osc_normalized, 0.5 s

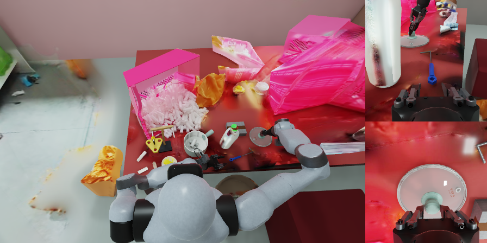R 568 -591 45, 42 0 -91, 0 100 1, 33. L 393 -299 34, 28 -85 -45, -95 -32 1, 45. Camera -115 19 1256, 56 -4 -83, -6 -100 0

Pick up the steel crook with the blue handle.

[0.002, -0.002, 0.003, -0.004, -0.002, 0.000, 1.00, 0.007, -0.083, -0.044, -0.016, 0.004, -0.012, 0.11]
